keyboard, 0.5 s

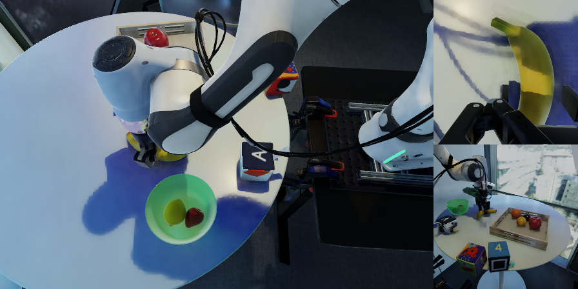R -142 649 309, 2 100 1, -25 1 -97, 64. Camera 676, 1 89 45, 100 -1 0

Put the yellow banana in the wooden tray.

> f8 s1 x3
